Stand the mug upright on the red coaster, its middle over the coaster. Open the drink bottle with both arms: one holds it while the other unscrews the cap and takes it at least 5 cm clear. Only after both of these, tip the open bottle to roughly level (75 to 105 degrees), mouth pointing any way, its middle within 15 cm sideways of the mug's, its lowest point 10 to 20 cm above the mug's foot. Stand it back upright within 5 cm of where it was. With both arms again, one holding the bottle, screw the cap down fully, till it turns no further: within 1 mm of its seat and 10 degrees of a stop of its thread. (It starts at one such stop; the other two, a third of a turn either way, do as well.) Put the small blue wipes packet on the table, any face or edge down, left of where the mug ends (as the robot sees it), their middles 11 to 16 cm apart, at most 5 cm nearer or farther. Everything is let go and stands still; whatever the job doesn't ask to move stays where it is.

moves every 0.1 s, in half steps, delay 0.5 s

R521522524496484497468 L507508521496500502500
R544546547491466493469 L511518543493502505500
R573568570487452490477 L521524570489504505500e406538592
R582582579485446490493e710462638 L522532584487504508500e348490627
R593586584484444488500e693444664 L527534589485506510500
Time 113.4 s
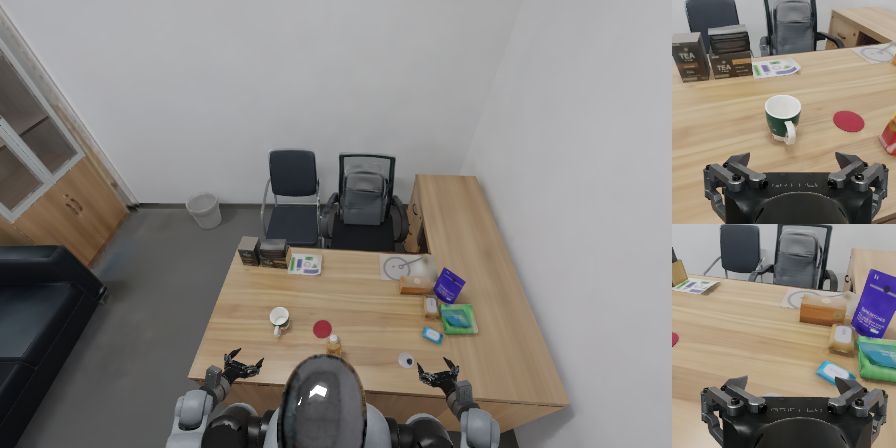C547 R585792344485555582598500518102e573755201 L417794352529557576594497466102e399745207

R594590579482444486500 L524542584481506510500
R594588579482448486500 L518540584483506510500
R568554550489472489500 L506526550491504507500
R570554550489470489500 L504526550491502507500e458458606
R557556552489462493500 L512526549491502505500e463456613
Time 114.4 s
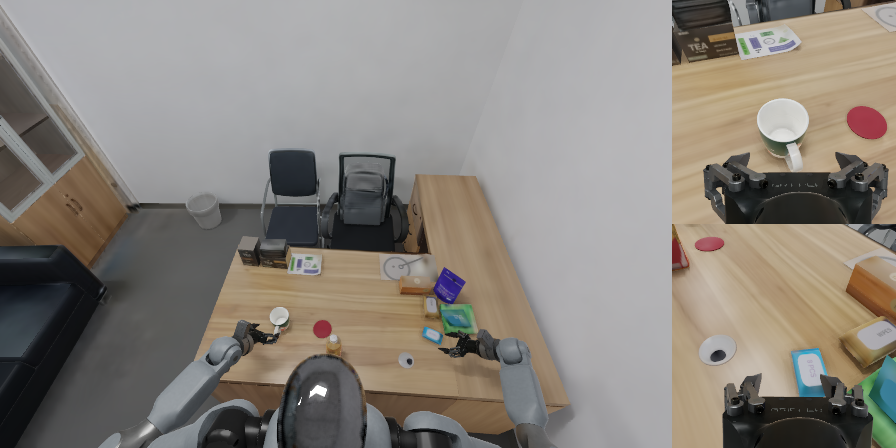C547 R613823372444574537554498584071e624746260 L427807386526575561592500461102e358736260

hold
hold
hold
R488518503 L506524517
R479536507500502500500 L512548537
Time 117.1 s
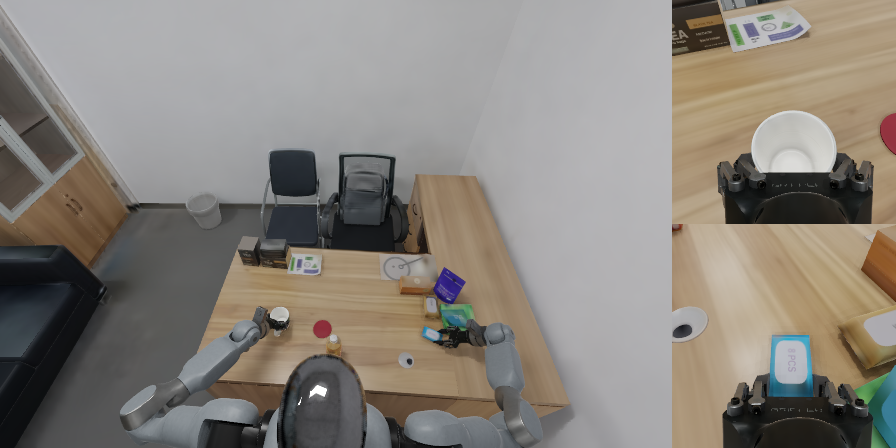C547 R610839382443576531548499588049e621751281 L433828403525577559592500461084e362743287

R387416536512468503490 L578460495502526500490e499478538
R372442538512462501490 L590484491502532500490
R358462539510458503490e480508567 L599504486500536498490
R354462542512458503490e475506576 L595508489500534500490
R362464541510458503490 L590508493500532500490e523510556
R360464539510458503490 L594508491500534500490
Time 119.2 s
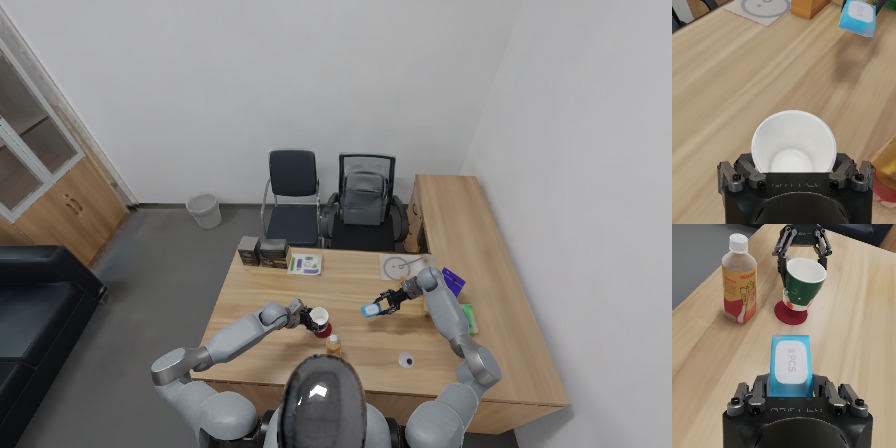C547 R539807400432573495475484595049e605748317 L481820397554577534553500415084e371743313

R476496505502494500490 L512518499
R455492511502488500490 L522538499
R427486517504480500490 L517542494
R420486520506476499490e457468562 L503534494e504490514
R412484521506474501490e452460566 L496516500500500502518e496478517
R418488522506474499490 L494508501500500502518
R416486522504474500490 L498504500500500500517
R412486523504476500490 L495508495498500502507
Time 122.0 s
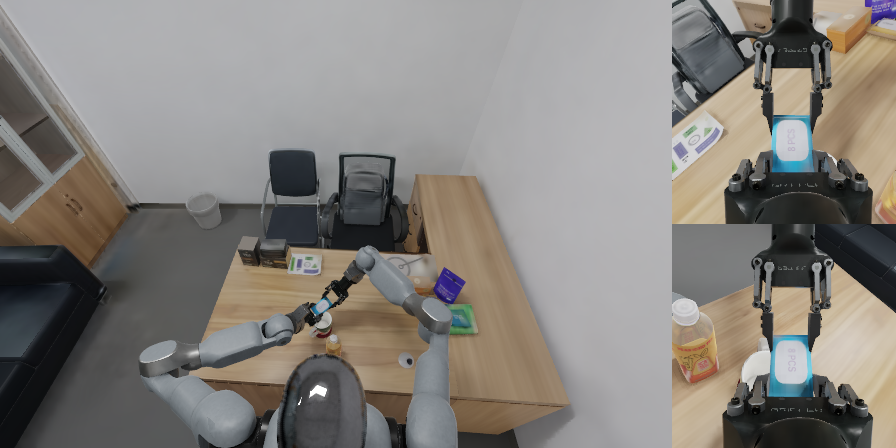C547 R483798401439574472436474572049e575728347 L480797399541567562565526429046e367729316

hold
hold
hold
R500498500500500500530
R500498500500500500530
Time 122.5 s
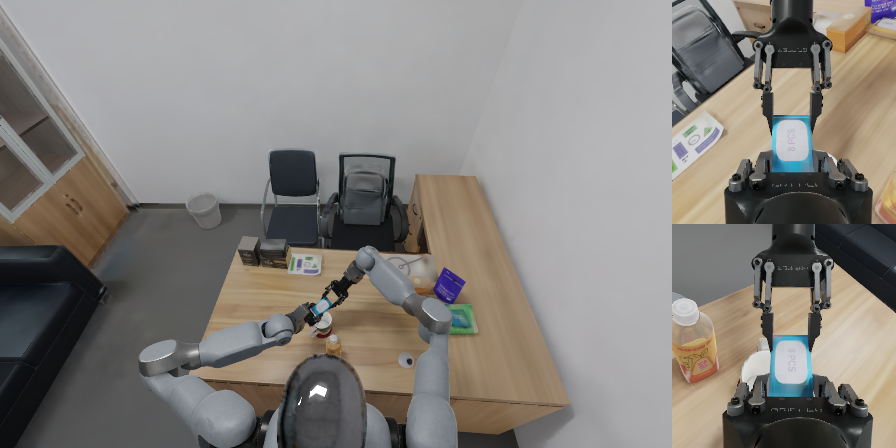C547 R483798401439574472436474572049e575728347 L480797399541567562565526428046e366729316

R523472505500502498526 L476496481
R544448511499504494509e529450503 L454486465500502498490e462450456
R545444487497516474500e548424498 L422508471493510495490e449432430
R537462453492526453500 L406528487489518491490
R515476426491534461500 L389556511485516490490
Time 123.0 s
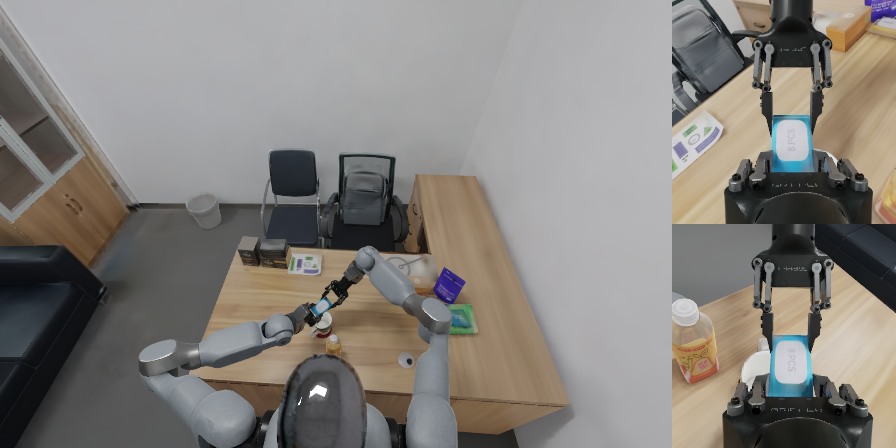C547 R483798401439574472436474572068e577725347 L480799398540568561565526428046e365726314

R508486429493544473500 L395572519485518490490
R514498434494552483479 L406588521485518490490
R508496437497552488479e568488460 L410600519485516492490
R509496439497554492484e563498458 L433608516487512493490
R507498441497556494495 L454612516492508497490
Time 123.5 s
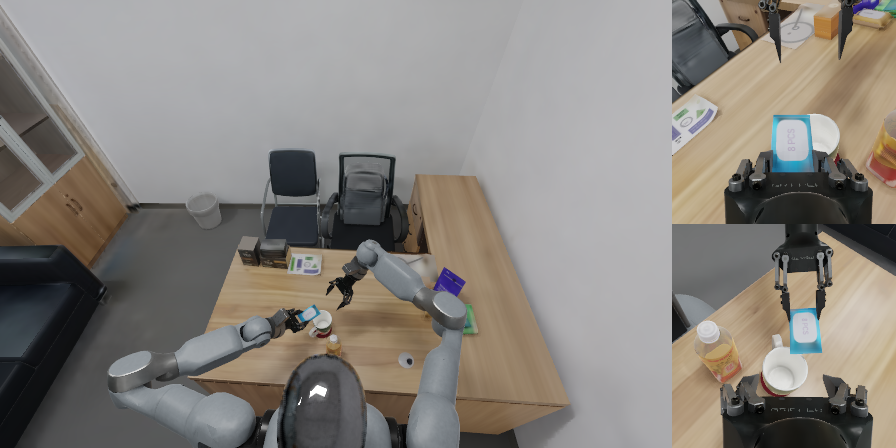C547 R490787395452585479448492585077e586715344 L461804391551570550557515420046e358718303

R505500443498556496500 L479590509e521554524
R524506451499562490500e495304476 L493564507e515546510
R536510449499570490500e496352470 L503532508
R537512443499574490500e505412471 L507516509
R535510437497572490500e510458479 L503504508502500498526
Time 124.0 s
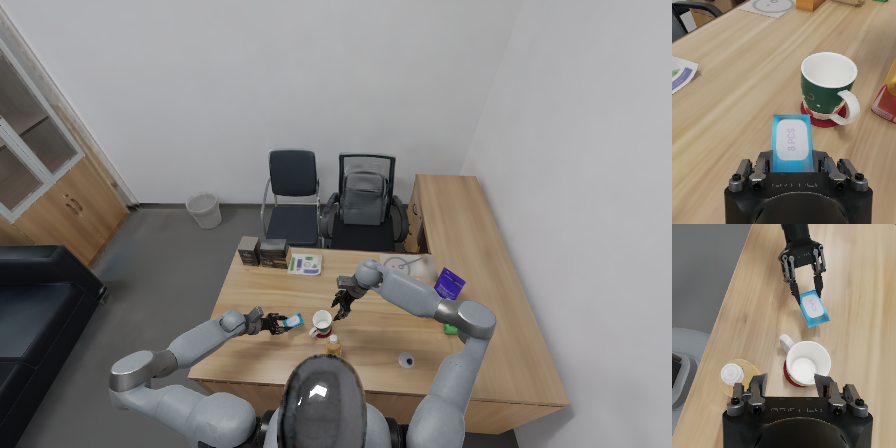C547 R491785382453588498495500600056e600705337 L445828393563570533546501411046e358720304

R526508432497568492500 L503500506502500498526
R516504436498564496500 L502500504502500500523
R509502439500560498500e472480516 L504496503502500500508
R504502449500546498500e464482520 L506496503
R503502461500534496500 L506496501
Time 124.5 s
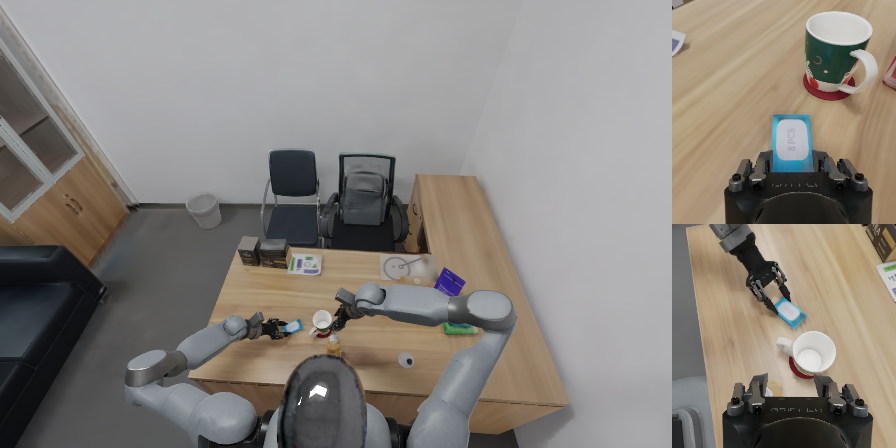C547 R493785373460589521547500588056e600681333 L444838394563570532546500411047e361727307

R502500480500516498500 L504496502
R497502490 L504498502
hold
hold
hold
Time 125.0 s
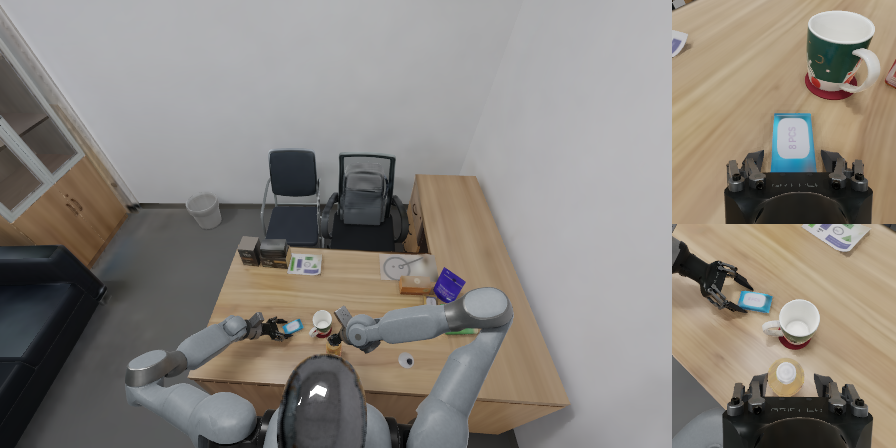C547 R497786362477590536584499554056e597678334 L444839394563570533546500411070e361728307

hold
L485470492
L472440481
L505428457505496491515
L556432433510492481515
L597452404511494476511
L603460405511494476500
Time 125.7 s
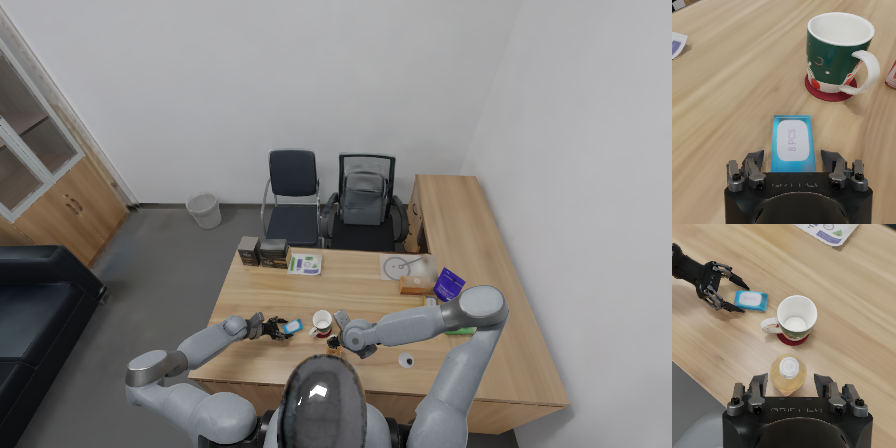C547 R496786361478590536584499554056e595678335 L444837393563570533545500411070e360726305

L607464404511494474500
L604462409511492474500
L602464407509492477500
L602464409511492476500e505538487
L585470423508494479500e507544489
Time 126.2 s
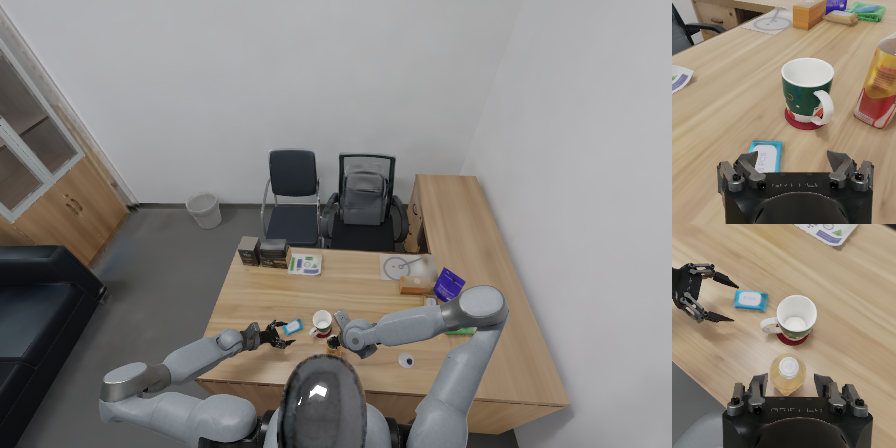C547 R496786361478590536584499554056e595678335 L455822380569557544552503415084e355719295

L565476440504494483500
L531484474505496491500
L514496484
hold
hold
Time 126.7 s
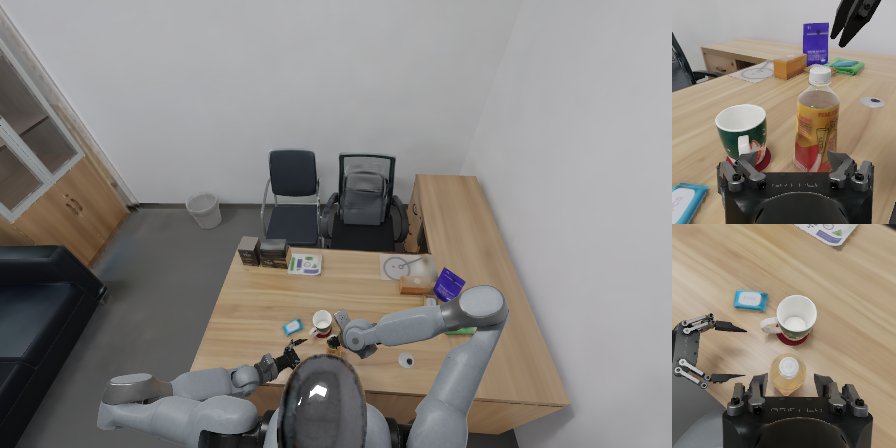C547 R496786361478590536584499554056e595678335 L476814361574539554558501419084e355722292

L498504500
hold
hold
hold
hold
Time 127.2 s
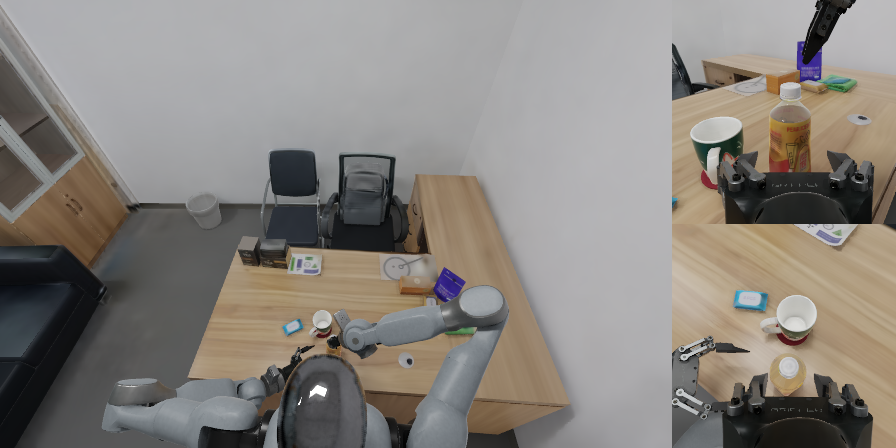C547 R496786361478590536584499554056e595678335 L483811356575533557560500420084e356727292

R495516505 L520510516
R491534511 L542520531
R490546513 L560526549
R490546513 L565532557
R491536509e492534515 L552524546
R495526507e497530510 L534518534
R495516505 L517512522
R495510505 L512506517
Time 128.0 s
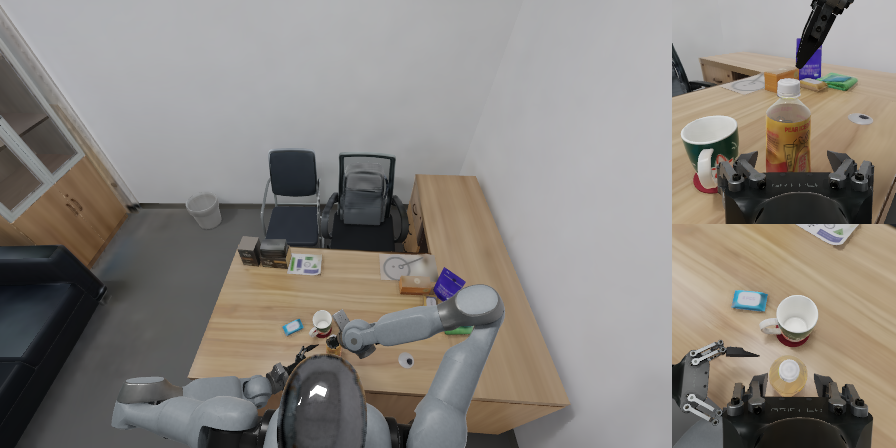C547 R495791363477590537584499554056e594681338 L490815360576534556560499420084e360734295

R496506502500500502460 L505502511500500502460e503512496
R498502500500500502460 L503500508500500500460e501508494
R500500500500502500460 L500498502500500500460
R500500498500500500473 L500500500500500500460
R500500500500500500473 L500500500500500500460
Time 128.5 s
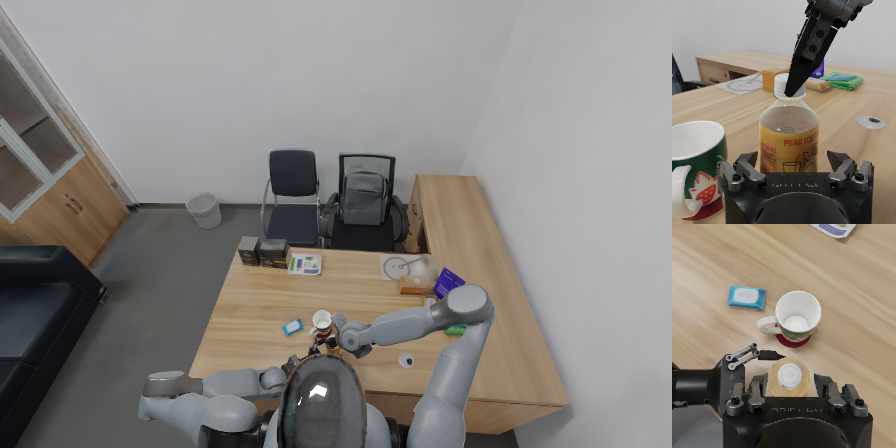C547 R494797365478590536584499554056e592687340 L499819367575534556560500420084e366744301

R498500500500500500473 L500498500500500500460
R498500498
hold
hold
hold
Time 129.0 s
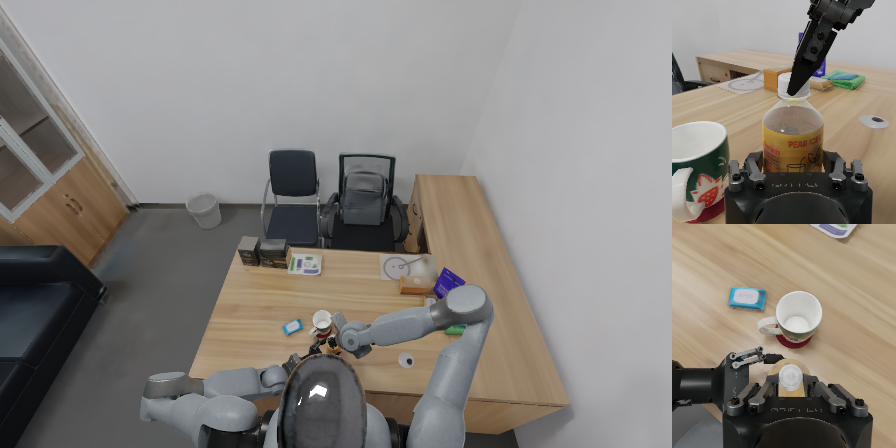C547 R494798365477590537584500554028e592687340 L499819368575534556560500420068e366745300

R500500500498488500490
R500500500498476500490
R502500500500462500490
R502500500500452500490
R502500498500448500490
R502500500500446500490
R504500500498446500490e495460491
R504500500498446500490e480450498
R504500500500444498490
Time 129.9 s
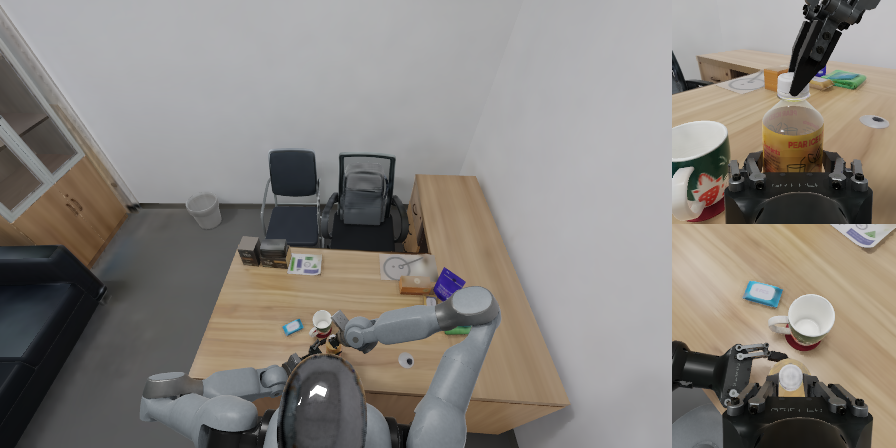C547 R493798364470590531571499571028e595686338 L499819368575534557560500420068e366745300

R504500500500444498490
R502498502500444498490
R502498502500444498490e458474515
R502498502500446500490e458482517
R502496502500448500490
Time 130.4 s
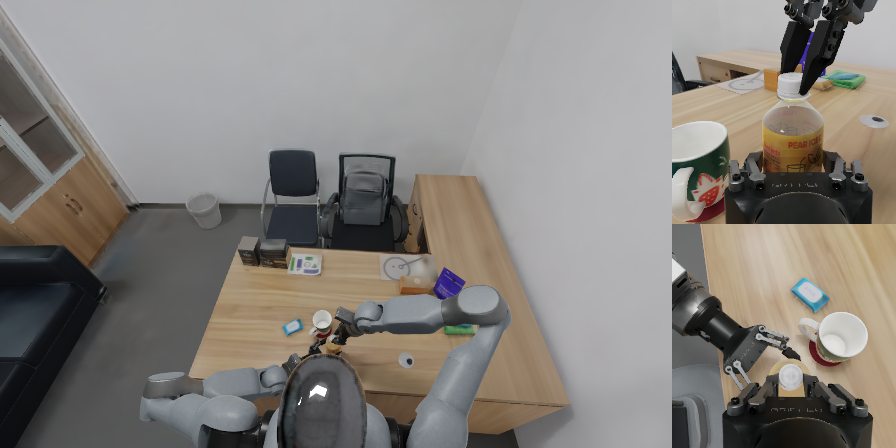C547 R493797364458590510522499598028e595678336 L499819368575534556560500420068e366745300

R502496504500452498490
R502496504500454498490
R502496504500456500490e480522519
R502498504500456500490e486530518
R498498502500462500490
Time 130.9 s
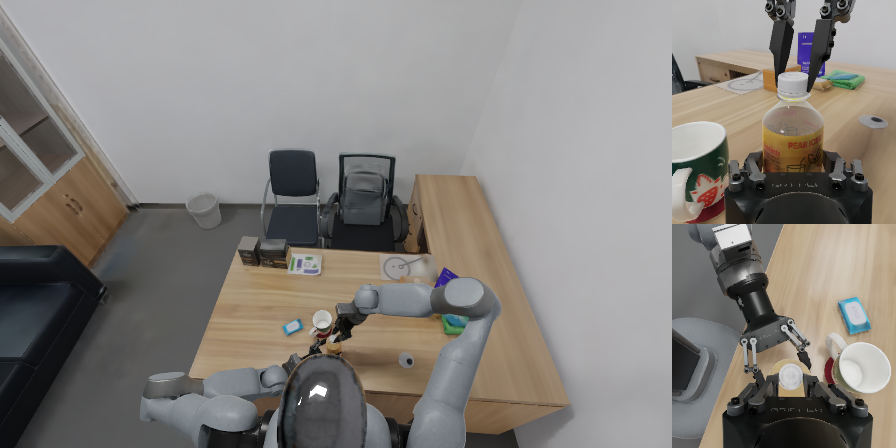C547 R493797363458590488471499596028e587674339 L499819368575534556560500420068e366745300

R498498504500466500490
R500498504500474500490
R500500504502480500490e497526510
R500498502502486500490e507528507
R498494502500490500490
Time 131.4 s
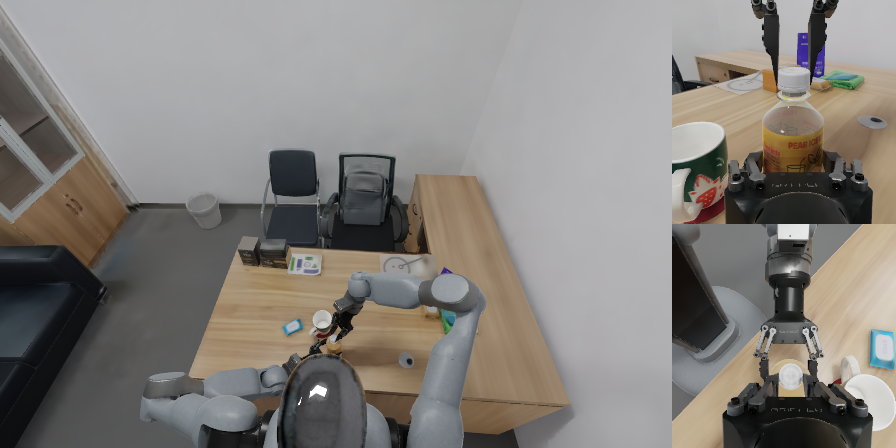C547 R494796363467590473436500577028e580677343 L499819368575534556560500420068e366745300

R505458505
R509426507
R538406534e545480474
R567406556e555488471
R568424562 L500474504491502495490
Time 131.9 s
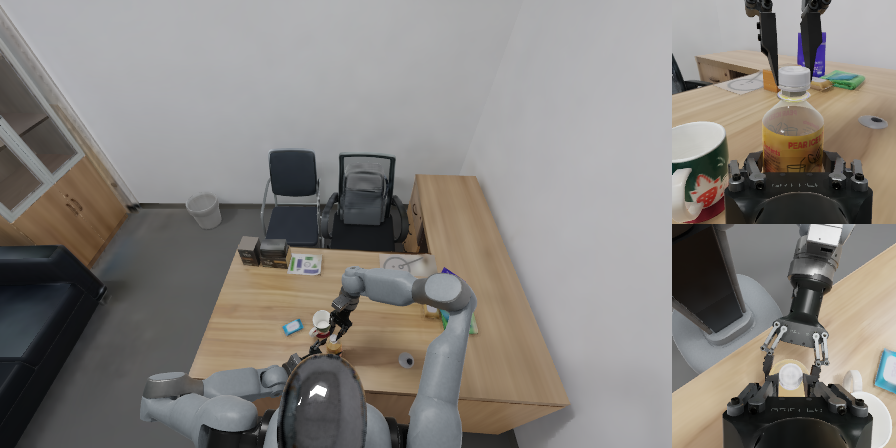C547 R494795363472590467423499564028e579679344 L499819368575534556560500420068e366745300

R553442552 L501446510484504488490
R527470527 L501434522475510477490
R510488513 L503444526464514468490
Re488480497 L492458537460512469490
Re484476498 L490468537460512471490
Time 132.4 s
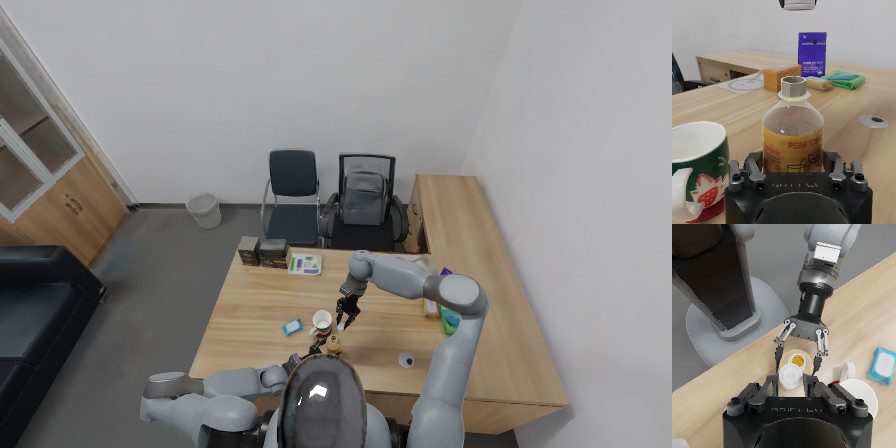C547 R505776370473590467422500563028e585676341 L499819368576535555560497420068e366744301

R504500503 L494472531460512469490e511518511
L495476527458510467490e518528512
L496482517458508467490
Re486480498 L499488508458508469490
Re484478498 L502490502456504469490
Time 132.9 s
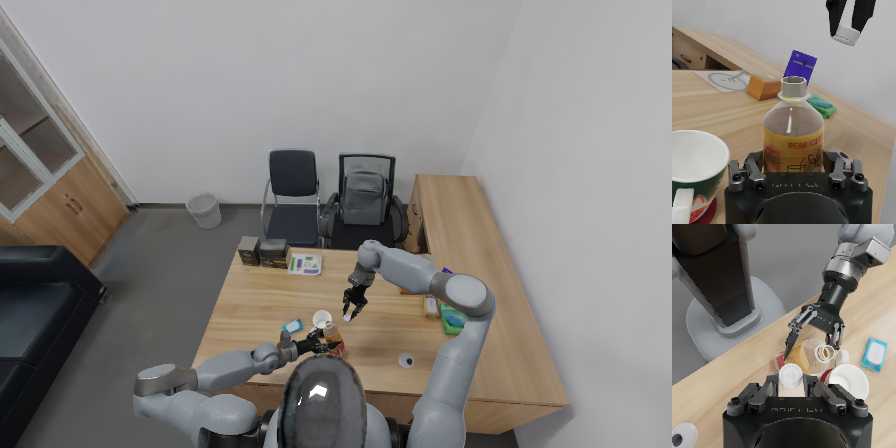C547 R508773373473590467423500563028e586673339 L499806373589529536545456422068e364739303

L504490498456502467490
L503494492456502467490
L503496494454502467490
L502494496454502467490e527544493
L502494498456502469490e527542491
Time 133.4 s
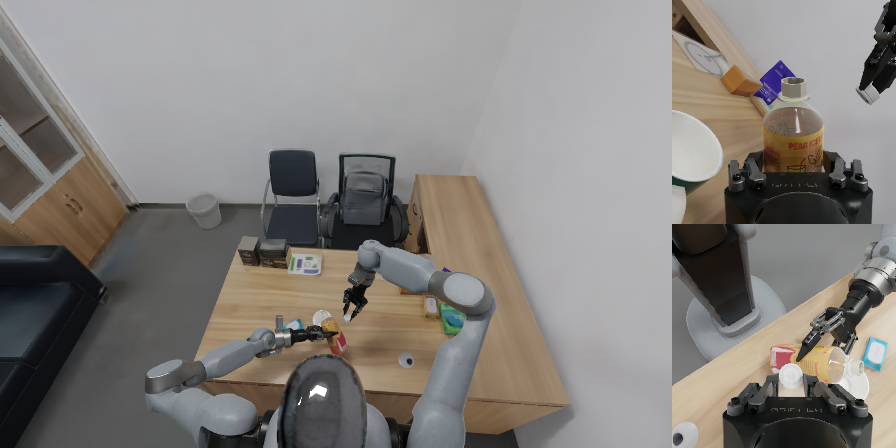C547 R508773373473591467423500563028e585671338 L499800376597511520521419445068e369745306

Re488486499 L500494500463500474490
Re488486499 L498494502471500479490
L500496500484500488490
L502498498496500497490
L502498498
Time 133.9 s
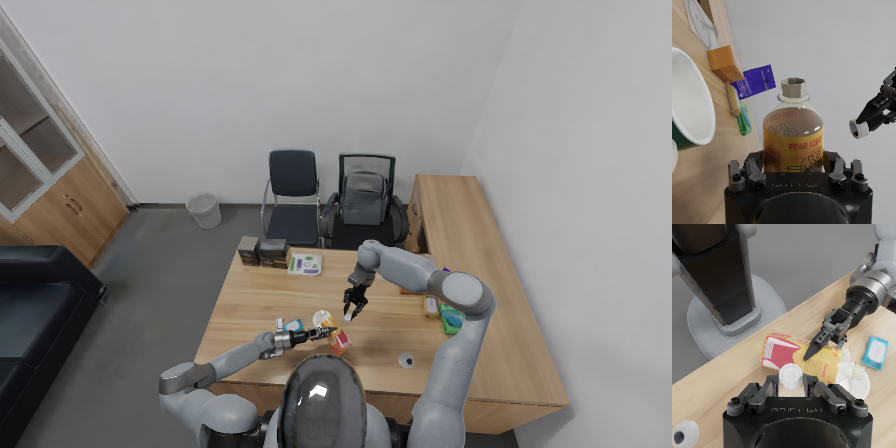C547 R508773373473591467423500564028e584669338 L500797375598490518493402482068e374753306

L502496498
L502496498
L502496498
L502496498
hold
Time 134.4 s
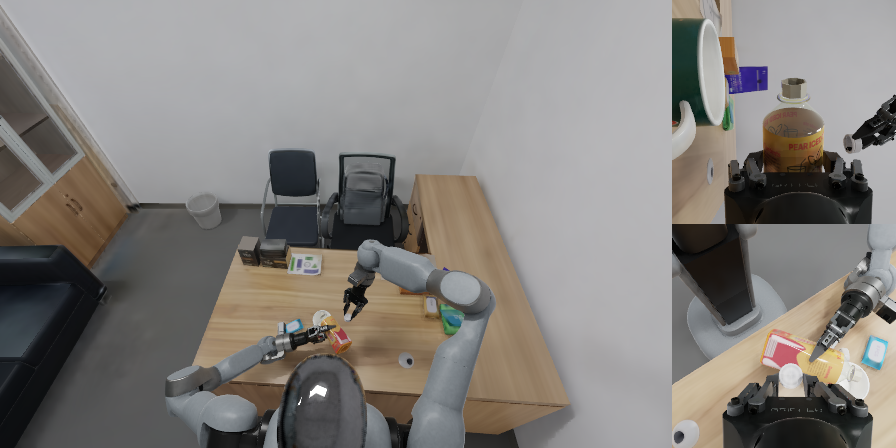C547 R508773373473591467423500563028e583668338 L500797375597484520485401494068e377757306

hold
hold
hold
L500502500513500508490
L500506500526500519490
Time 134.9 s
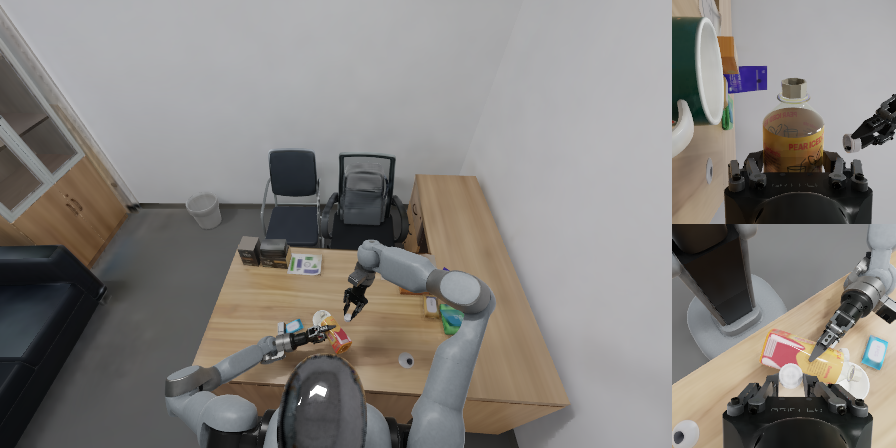C547 R508773373473591467423500564028e583668338 L500797375597484520485401494068e376756306

L498506502537498526490
L500502502544498529490
L500502502546500531490
L499500506546500531490
L497502510546498531490
L497502510546498533490
Re492490499 L498504504544496533490
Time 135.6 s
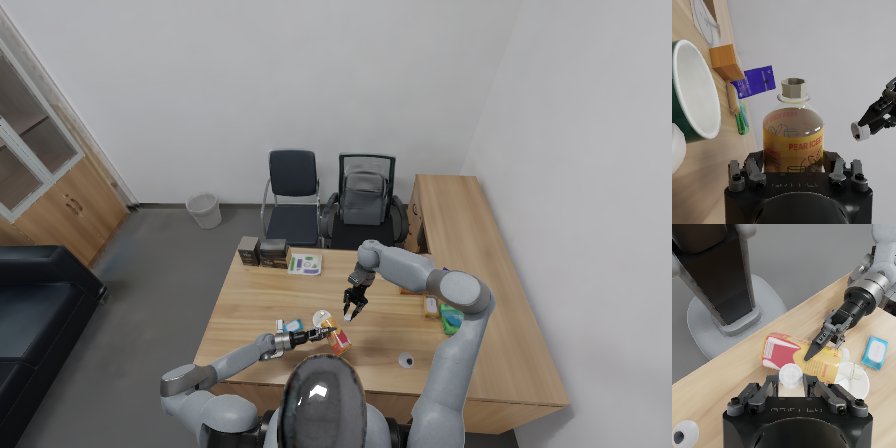C547 R508773373473591467423500564028e583668338 L499799375598497519502404471067e373752306

Re490490499 L500506498544494531490e479480476
L504514483544492531490e483488472
L508516479544490529490
L511518471542490529490
L510522467542488529490
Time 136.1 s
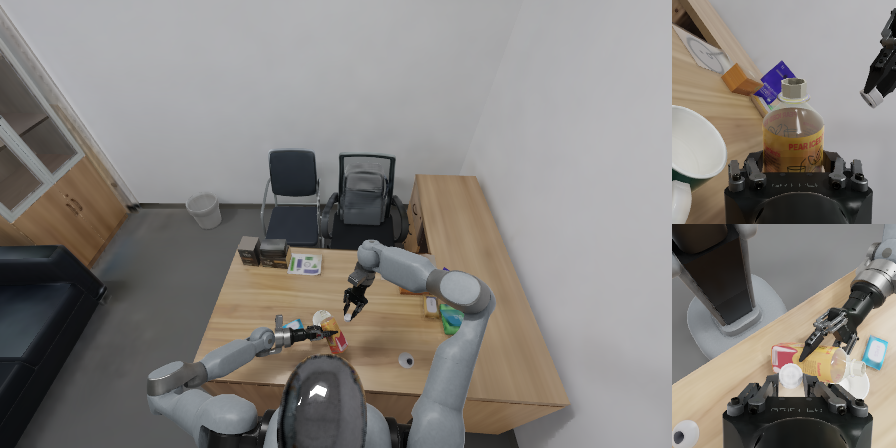C547 R508773373472590467423499564028e582667338 L498802378595518524530429436067e368745304

R480522484 L511528460540488529490
R460542471 L513532460540488529490
R441566447 L513536470529492521490
R432580440 L511538476517494510490
R452574449e489558529 L500532496509496505490e512528486
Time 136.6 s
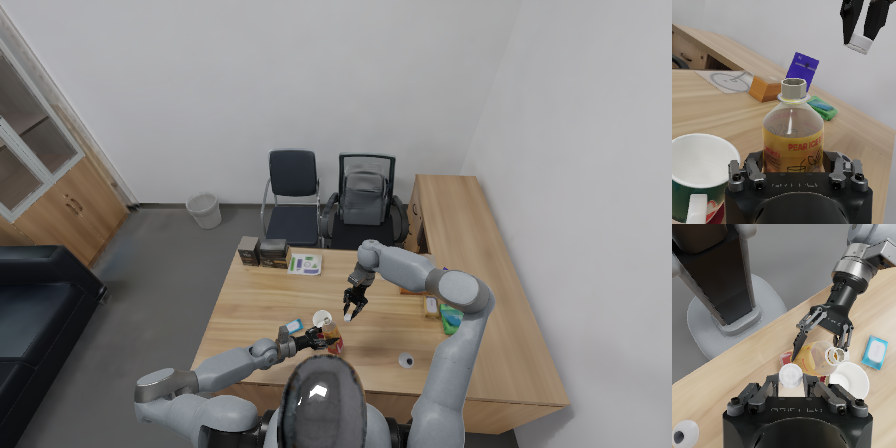C547 R508773373473591467423500564028e581667339 L498808374584532543552472419067e364742299

R476564467e505564524 L498528498e508520487
R486532486 L497512506
R493510493 L498504504
L498502502
L498502502
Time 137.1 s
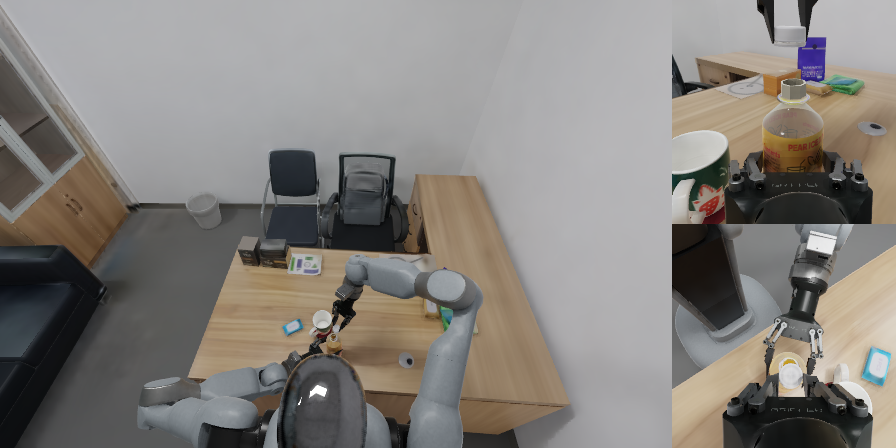C547 R495787365474591468423500563028e576671342 L500818367575534556560499420067e366747296

L498502502
hold
hold
hold
hold
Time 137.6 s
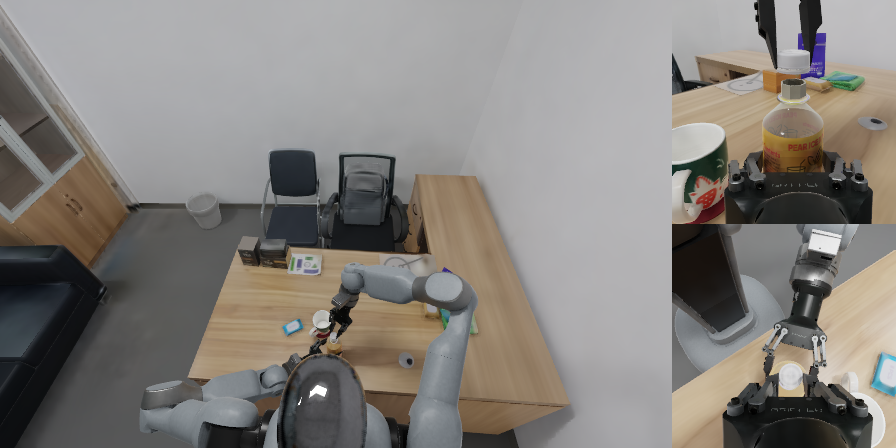C547 R494792363473591467423500564028e577678345 L500819368575534556560500420067e366749294

R492504501
R484510502
R486514502
R494516501e509532507
R500514500e515534504
R502516498
R508518497
R510520497
R510520497498512498490e522524499
R512522497498524496490e536528494
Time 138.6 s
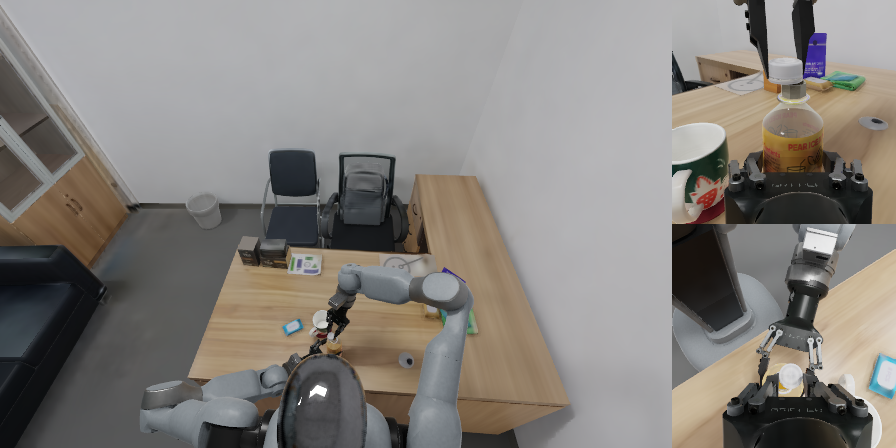C547 R491793364472590468423499563028e576680346 L499819368575534556560500420067e366749295

R513522492498536496490
R513522488498544496490
R517524488498552496490
R519524488498554496490
R520524485498556496490e561534472
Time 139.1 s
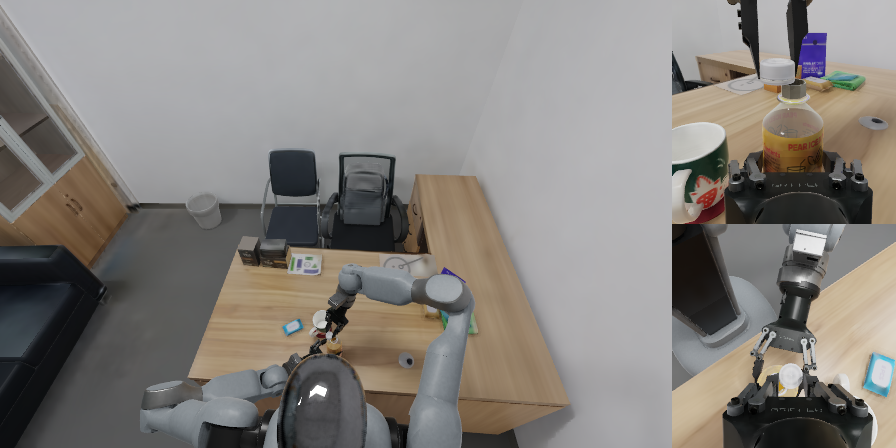C547 R490793365468590471429498570028e581684345 L499819368575534556560500420067e367749295

R518526484496556497490e557540473
R516526480494556497490
R518526482496556497490
R518524482496556497490
R518522480494556497490e509486491
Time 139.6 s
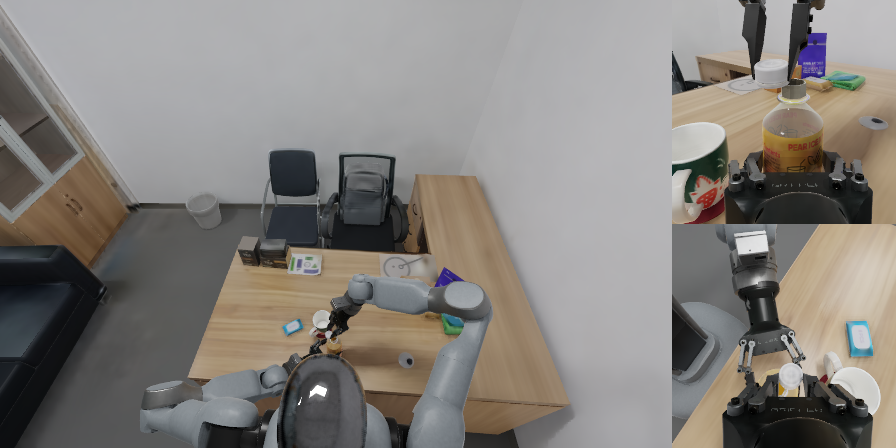C547 R489794366458590486463497593028e591686340 L499819368575534556560500420067e367749295

R518522482495554495490e498478498
R522522483497554492490
R517522478495552495490
R513520474494552497490
R511520476494554499490e472496519
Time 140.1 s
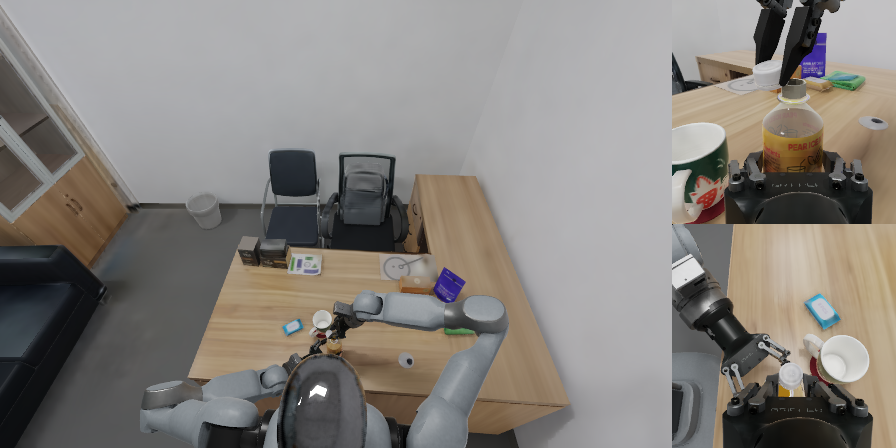C547 R489795367455589509516498599028e602694335 L500819368575534556560500420067e367749295

R509520475494554499490e461492527
R513520478493550495490
R509520475494546497490
R505520475494534497490
R503520475494524497490
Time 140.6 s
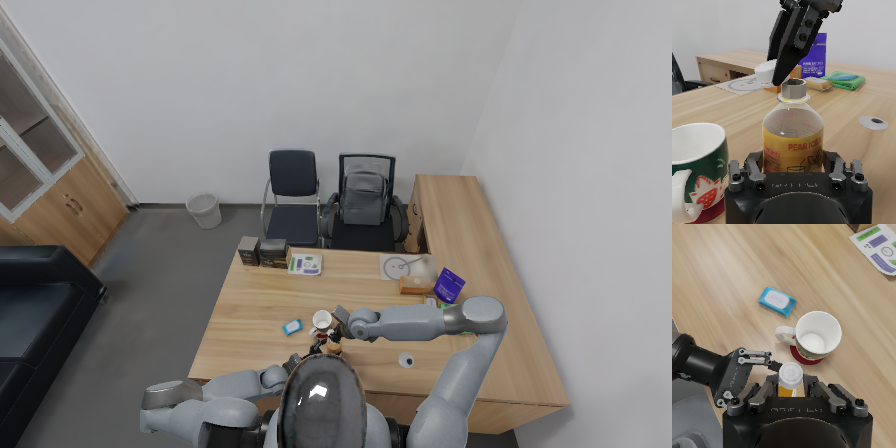C547 R491795368466589531567500574028e600695336 L500819368575534556560500420067e366749295

R506518481494512499490e493524507
R504516483494502499490e502520500
R504518483
R504516483
R506516483
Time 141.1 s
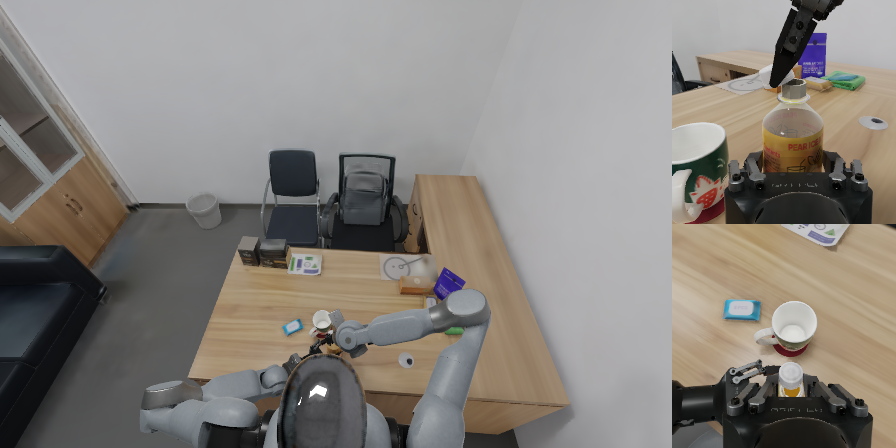C547 R492795367480589540589499546028e593695341 L499819368575534556560500420067e366749295

R506516483
R506516483
R506516483
R506516483
R506516483
R506516483
R506516483
R506516483
R503506492498500500490
R500496500
R500488498500496500490
R500482500502490502490
R502482500507478505490
R504486500509468507490
R509494493511454507490
